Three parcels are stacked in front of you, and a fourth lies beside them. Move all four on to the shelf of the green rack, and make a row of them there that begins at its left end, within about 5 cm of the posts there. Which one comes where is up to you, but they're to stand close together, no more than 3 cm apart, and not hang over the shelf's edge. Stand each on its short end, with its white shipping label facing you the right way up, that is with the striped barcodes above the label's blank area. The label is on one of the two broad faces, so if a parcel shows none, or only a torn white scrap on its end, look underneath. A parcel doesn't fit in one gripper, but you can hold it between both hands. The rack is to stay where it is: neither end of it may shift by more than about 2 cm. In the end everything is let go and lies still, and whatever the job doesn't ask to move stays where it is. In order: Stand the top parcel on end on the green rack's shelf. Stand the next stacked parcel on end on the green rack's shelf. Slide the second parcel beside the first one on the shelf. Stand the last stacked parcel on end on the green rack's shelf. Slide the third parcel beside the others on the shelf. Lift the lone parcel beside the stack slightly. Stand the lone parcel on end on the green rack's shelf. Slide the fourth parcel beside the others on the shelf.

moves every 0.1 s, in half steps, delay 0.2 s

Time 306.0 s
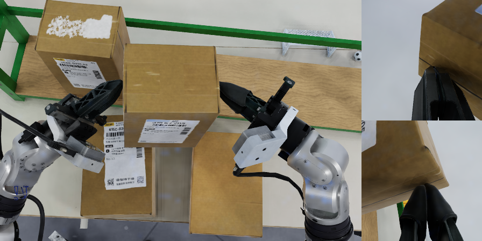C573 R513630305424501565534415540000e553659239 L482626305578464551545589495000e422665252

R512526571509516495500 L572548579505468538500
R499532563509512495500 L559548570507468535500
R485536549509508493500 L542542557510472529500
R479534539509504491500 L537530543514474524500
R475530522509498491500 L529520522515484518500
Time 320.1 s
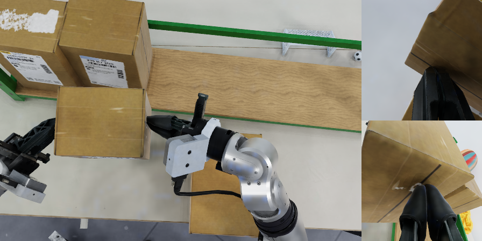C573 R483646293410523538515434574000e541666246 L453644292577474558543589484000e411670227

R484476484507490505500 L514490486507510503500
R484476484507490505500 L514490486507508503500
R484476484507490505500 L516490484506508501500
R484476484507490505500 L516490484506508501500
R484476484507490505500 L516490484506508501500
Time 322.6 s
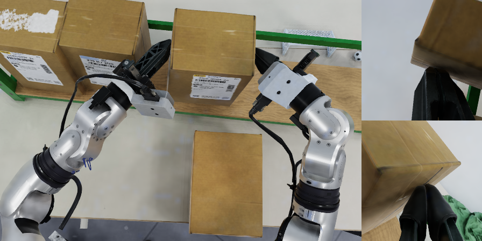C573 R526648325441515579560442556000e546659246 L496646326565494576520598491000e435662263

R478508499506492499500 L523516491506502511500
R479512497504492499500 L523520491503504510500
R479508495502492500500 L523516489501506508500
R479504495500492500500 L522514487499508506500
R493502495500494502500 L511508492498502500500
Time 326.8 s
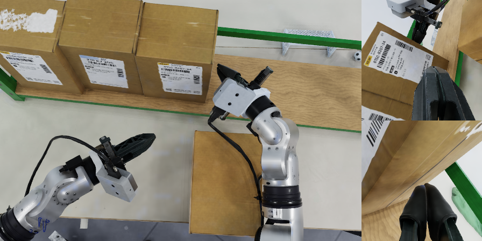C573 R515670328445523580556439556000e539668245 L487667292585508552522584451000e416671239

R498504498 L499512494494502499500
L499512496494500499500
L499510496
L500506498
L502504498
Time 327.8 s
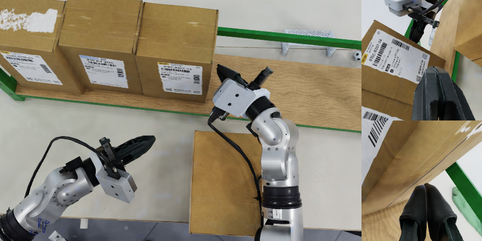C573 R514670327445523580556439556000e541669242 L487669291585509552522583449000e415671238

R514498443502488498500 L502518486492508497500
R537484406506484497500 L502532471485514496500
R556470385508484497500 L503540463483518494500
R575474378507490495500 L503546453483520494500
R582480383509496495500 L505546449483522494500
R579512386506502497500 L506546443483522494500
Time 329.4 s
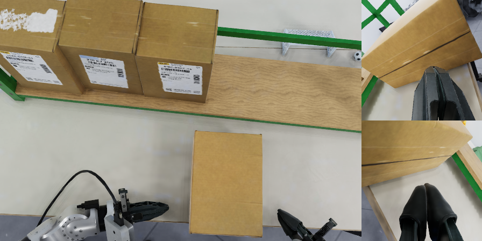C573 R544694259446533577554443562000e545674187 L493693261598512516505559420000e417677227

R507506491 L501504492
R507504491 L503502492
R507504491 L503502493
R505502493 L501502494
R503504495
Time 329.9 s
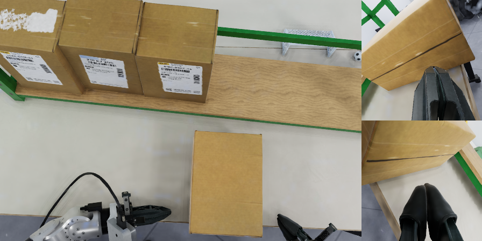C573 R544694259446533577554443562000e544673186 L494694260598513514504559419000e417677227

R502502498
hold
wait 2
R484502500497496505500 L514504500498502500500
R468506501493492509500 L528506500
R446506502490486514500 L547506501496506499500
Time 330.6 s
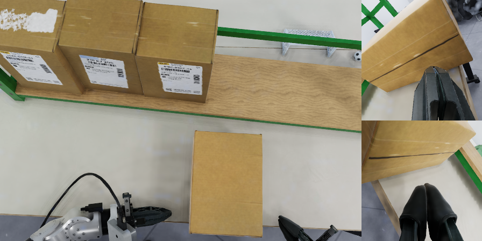C573 R544694258446534577554444563000e544673186 L494694259598512513503559419000e418678228

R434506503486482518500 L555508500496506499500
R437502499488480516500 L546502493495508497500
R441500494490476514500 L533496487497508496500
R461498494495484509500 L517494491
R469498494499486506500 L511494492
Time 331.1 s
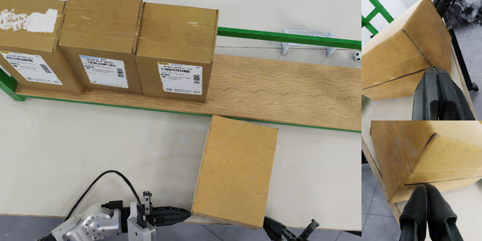C573 R535695258437534569554455571000e544673186 L503694259599510509501558418000e424682230

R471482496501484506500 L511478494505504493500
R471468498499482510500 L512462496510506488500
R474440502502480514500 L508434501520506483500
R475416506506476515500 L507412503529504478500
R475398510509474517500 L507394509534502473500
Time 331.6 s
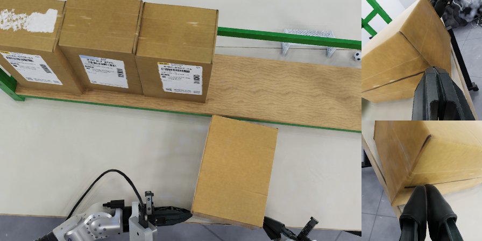C573 R535692259433534566554461575000e547671188 L504692259599509507500560420000e424682231

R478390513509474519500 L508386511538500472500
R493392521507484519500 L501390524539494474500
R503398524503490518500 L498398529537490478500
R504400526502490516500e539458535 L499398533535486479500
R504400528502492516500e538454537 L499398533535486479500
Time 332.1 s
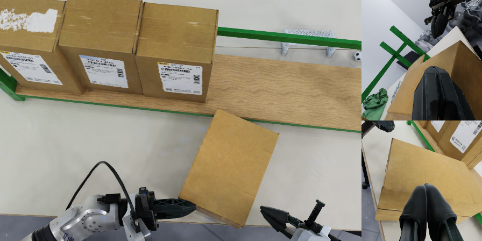C573 R531670262419523554544463582000e556665193 L505670262599489507513578439000e425681235

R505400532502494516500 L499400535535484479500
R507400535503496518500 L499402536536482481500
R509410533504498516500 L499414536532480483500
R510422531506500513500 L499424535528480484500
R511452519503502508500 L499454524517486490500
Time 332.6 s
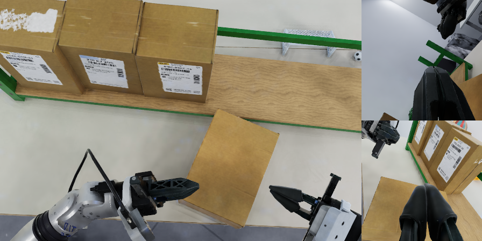C573 R531649268413514548541466585000e563656201 L506649269595472512531588464000e428681242

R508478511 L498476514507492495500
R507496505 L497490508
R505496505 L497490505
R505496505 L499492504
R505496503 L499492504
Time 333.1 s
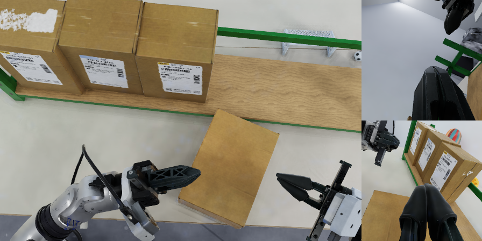C573 R532643270413511548542466584000e564653205 L506644271593468515535589471000e431680245

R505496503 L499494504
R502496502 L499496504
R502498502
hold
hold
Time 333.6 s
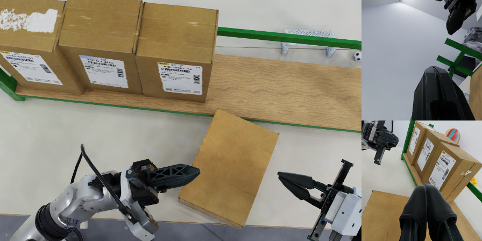C573 R532643271413510548543466584000e564654205 L505643272593467515536589472000e430680245

hold
R507528495498502500500 L495526507495498507500
R515554490496504499500 L492552515490498516500
R523596478492508497500 L481592523484496529500
R526624470487510494500 L473618526481494537500
R525638462487512492500 L463634524480494541500
R520640459486514490500 L460636520480494543500
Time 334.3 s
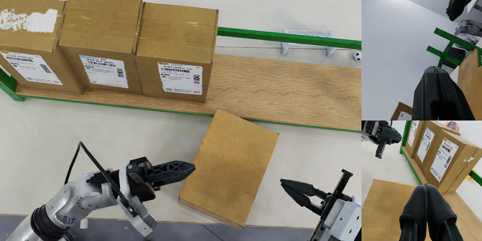C573 R537657268416512553548470582000e561659200 L503657276596482521524591465000e427679242

R512642456482514490500e467528456 L458640514478496546500
R504642455480514491500e469524464 L457644510477496550500
R491620467483510494500 L468624501480498545500
R480598477485508496500 L479602495484500541500
R484558486490502497500 L491560491489502524500
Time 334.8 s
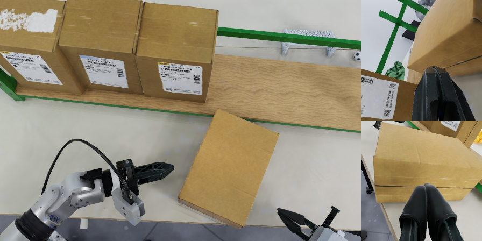C573 R540686259425524561557477579000e554667192 L494686280595519526496587452000e421678237

R486528490494500499500 L493530495494502513500
R491510493 L495510497
R491504495 L497504496
R489502495 L497504496
R489502495 L497502496
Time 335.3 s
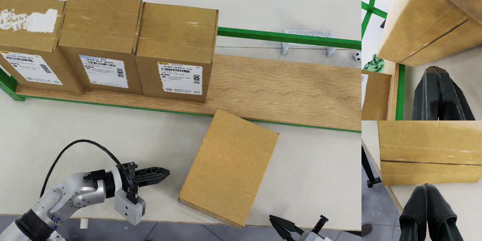C573 R539693258427528562558479578000e551669191 L493693279593529524487584448000e421677237

R493502497 L499502496
R496502499
hold
hold
hold
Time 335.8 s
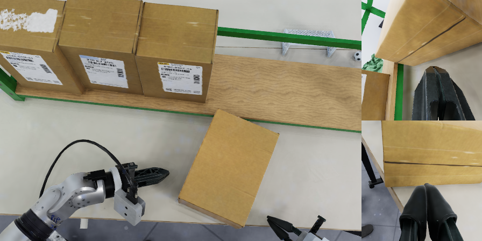C573 R538694258426528561558479579000e551670191 L493694279592530523486584448000e421677237

hold
R487502508498498502500 L515504494498502502500
R472506516499496504500 L531506490497504505500
R455506525499494506500 L546508485495506507500
R445506526497494508500 L554508480497508507500
R452500519497494507500 L547500475498510500500
R465496509499492504500 L536494473499510496500
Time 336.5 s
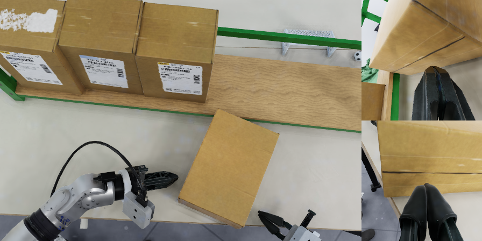C573 R532694262424525559557482580000e551671192 L500694276593533518482582446000e424679238

R478496503500494502500 L521492479501508496500
R482496503502494502500 L518492481501508496500
R484486500505494503500 L517480479503508492500
R482476499505492505500 L519470475504510485500
R481466495505490505500 L516460471506510483500
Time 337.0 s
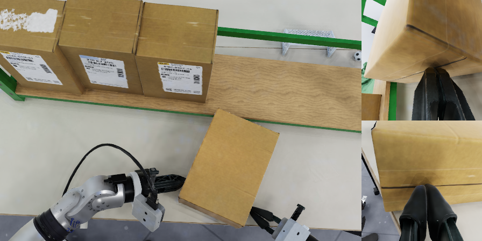C573 R529694263423525559557485581000e551672193 L502695275592534518481582446000e426680239

R480458491507488507500 L514452468507512479500
R483462494509488507500 L514456470507512481500
R486474498509492505500 L517466475504512485500
R486480502508494503500 L519474477502510488500
R486482502508494503500 L519476477502510488500
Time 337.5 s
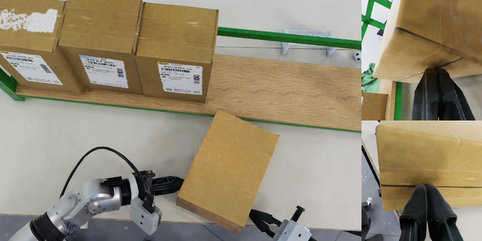C573 R528691261421524557555487582000e551670192 L501692274594530519484584447000e425680238

R486484502508494503500 L517476477503510490500
R488484502508494503500 L519478477503512490500
R488484502508494503500 L519478477503512490500
R488484504508494503500 L519478477503512490500
R488484502508494503500 L519478477503512490500
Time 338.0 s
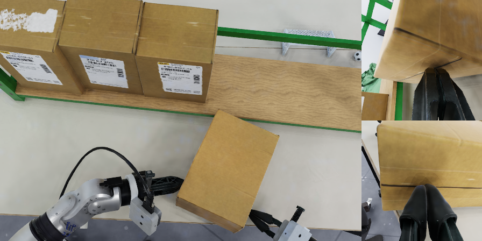C573 R528691261421524557555487582000e551670192 L501691274594530519485583447000e424680238

R488484502508494503500 L519478477503510490500
R488484502508494503500 L519478477503510490500
R488484502508494503500 L519478479503510490500
R488484502508494503500 L519478477503512490500
R488484502507494503500 L519478477503512490500
R486460504511490505500 L521452477507512481500
R487434506513488508500 L523428477510512474500
R489404508516486510500 L521398481515510465500
R491390507516484512500 L520384483519508463500
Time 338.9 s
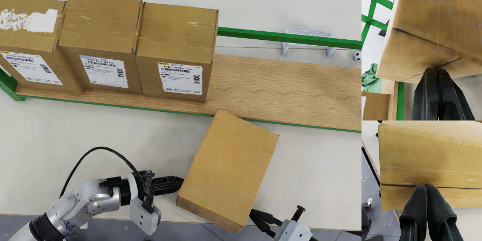C573 R529688261420523556554487583000e553668192 L501688274594526520487585449000e425680238

R491384509518484512500 L520378483521508461500
R491382509520484513500 L520376485523508462500
R494382513520486511500 L518378481523506462500
R494384517520486511500 L515382478523506464500
R497386519518486510500 L513384476525506466500
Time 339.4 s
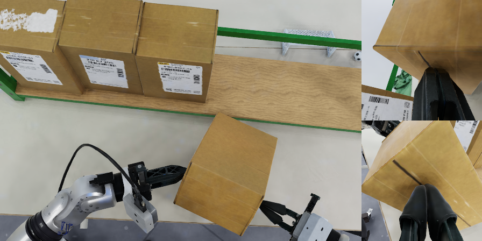C573 R530667264416514553551484585000e558662195 L502667277597503526507591460000e426680240

R497386519518486510500 L514384474529508465500
R501396518517490508500 L516396471530508469500
R500408516517490508500 L516410471527506474500
R497440507515492506500 L514442472520508485500
R494466499510492503500 L512466472515510492500
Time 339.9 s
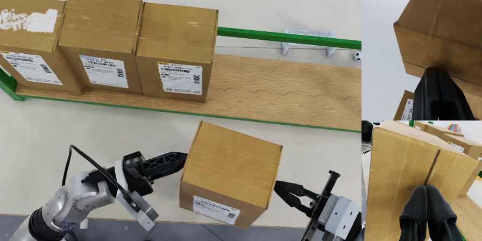C573 R532647270413504550548479585000e563656202 L503647279593480530528593475000e429680243

R489482494506492501500 L512484472510512497500
R489482494506492499500 L512486472510512497500
R489484494508492499500 L512486474510512497500
R489484494508492499500 L512486474510512497500
R489484494508492499500 L512486474508512497500
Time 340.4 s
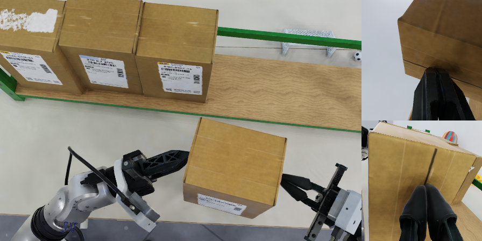C573 R532645271413502550548479585000e563655204 L503645278593477529530593478000e431680244

R489484494508492497500 L512488474508510497500
R489484494508492497500 L512488474508510497500
R489484494508492499500 L512486474508510497500
R489484494508492499500 L512488474508512497500
R489484492508492497500 L512488474508512497500
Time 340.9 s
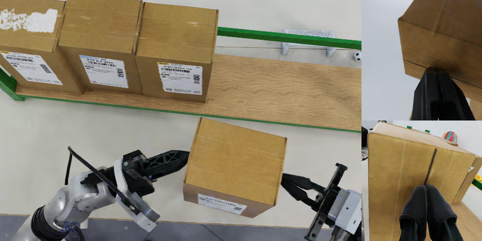C573 R532645271413502550548479585000e563655204 L503644278593477529530593478000e431680245

R489484492508492497500 L512488474508512497500
R503484520509500495500 L528488498510506501500
R519484548509506493500 L546486524511500505500
R536490582508516489500 L567490555512492510500
R542498597506520487500 L579498570510488515500
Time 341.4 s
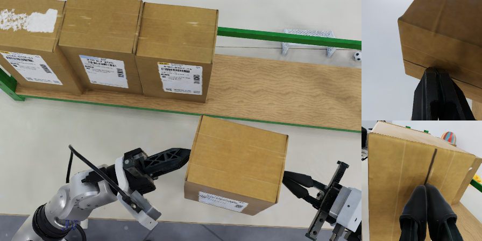C573 R534644275415502553551477583000e564655208 L505643282592476531530593482000e434679248

R543500605506522487500 L582502577509480517500
R541502605506520487500 L584504577509476517500
R539500605505522491500 L582504577509474517500
R535498606503524493500 L582502577509472517500
R531496603502526498500 L579498571506468515500
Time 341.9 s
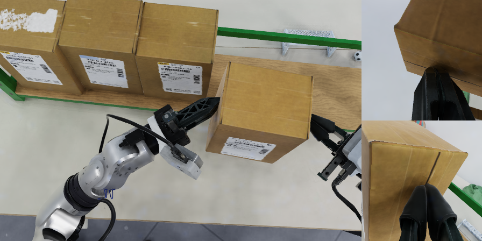C573 R547645300430507571567473569000e562652225 L517643304584485552524597490000e448673259

R527492601504526499500 L576494568506466515500
R518494586505526503500 L570496555508466515500
R511498575505526503500 L563496544510468517500
R497510547504514501500 L549510519510478515500
R486514528506502497500 L533518503510486513500
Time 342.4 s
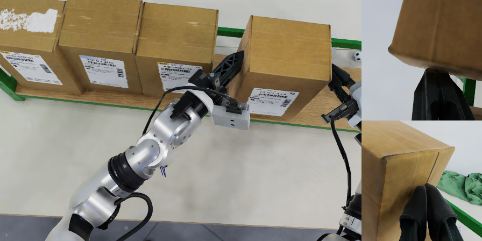C573 R558649321453509588585477548000e556650240 L527647324564496577514599494000e463664263

R480512513505496495500 L527520490508496511500
R481508507503496495500 L524516486505502509500
R480506505502494498500 L526510484503506508500
R480500505500494498500 L527504480503508506500
R496494503500500498500 L518502485502504502500
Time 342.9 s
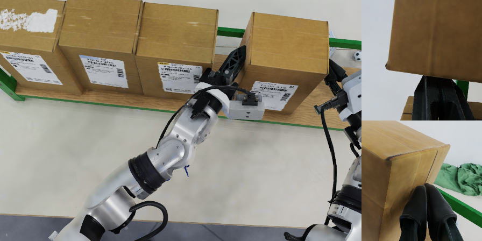C573 R558655324458509590587476543000e554651243 L527653328555498583508600498000e469662262

R512492500500504498500 L507502491502498498500
R532488495500512498500 L500498488503496492500
R549484491500518498500 L494490485504494487500
R533478493502512498500 L498478486506496489500
R512476500 L503474492507498495500
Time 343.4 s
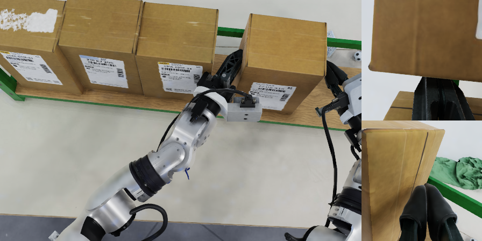C573 R563657323463513592589477539000e554651242 L526656327553498585511599495000e469664261

R501478504 L505478495508500499500
R501478504 L507482495506500499500
R498478502 L507480495506500499500
R496478503 L506482497506500499500
R496482503 L506482497506502501500
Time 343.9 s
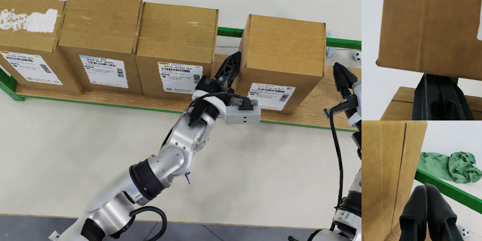C573 R565657323466513593590478536000e555651241 L525655326552497586513599496000e468665261

R500488502 L506488497
R502494500 L504492497
R502498500 L504496497
L504498497
L504498497
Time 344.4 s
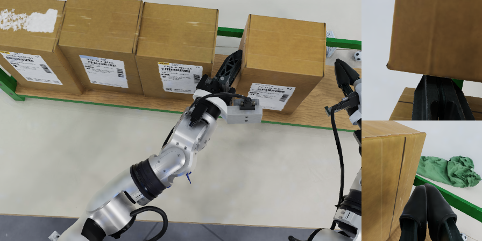C573 R565654323465511593590476536000e555651241 L526654326551495586513599498000e468666260

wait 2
R500520500496502501500 L496500484501506492500
R502540500492504499500 L491500469500510484500
R494570503484506502500 L477502441500518472500
R487590506480506503500 L463504423499522464500
R461578512482496505500 L447502427499520466500
R443552514489488506500 L439500442500514470500
